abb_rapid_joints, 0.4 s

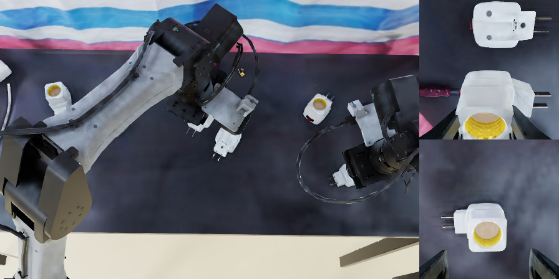R joints 13 76 51 -55 1 -8, 241 -257 87, 17 3 -98, 34 -94 3, 65. L joints -38 119 106 -69 0 82, 344 44 114, 12 -8 -99, -86 49 -14, 37. Camera -7 13 855, 36 2 -93, 1 -100 -2
T_ROB_R: MoveAbsJ [12.7,76.3,51.4,-55.2,0.5,-7.5], vmax, fine, tool0;
T_ROB_R: g_MoveTo 65.0;
T_ROB_L: MoveAbsJ [-37.8,119.0,106.2,-69.0,-0.2,81.9], vmax, fine, tool0;
T_ROB_L: g_MoveTo 36.6;

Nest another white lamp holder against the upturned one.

T_ROB_R: MoveAbsJ [12.4,75.4,51.4,-54.4,-0.1,-7.7], vmax, fine, tool0;
T_ROB_R: g_MoveTo 66.0;
T_ROB_L: MoveAbsJ [-37.8,119.3,106.2,-69.1,0.4,81.8], vmax, fine, tool0;
T_ROB_L: g_MoveTo 0.0;
